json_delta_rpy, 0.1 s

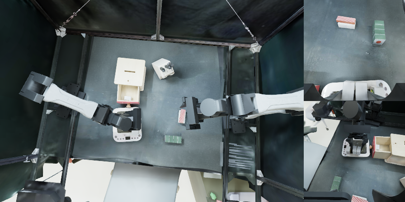R -58 -142 261, -14 75 -65, 98 18 -1, 74. L -88 76 82, 7 -68 -73, -100 -10 -1, 44. Camera -149 -10 1048, 18 1 -98, 9 -100 0

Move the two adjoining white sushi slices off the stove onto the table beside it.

{"left": {"position": {"x": -0.3, "y": 0.1, "z": 0.3}, "grip": 0.51}}
